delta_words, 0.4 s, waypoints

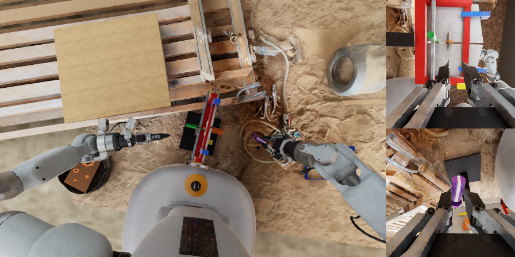R 261 874 26, -38 90 21, -48 1 -88, 18. L -97 858 45, 99 6 12, 6 -100 0, 19. Camera 1233, 0 100 8, 100 0 0

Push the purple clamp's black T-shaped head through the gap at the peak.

R left 112 up 77 away 24 ccw 16 close 18 L right 0 tipaway 0 open 1
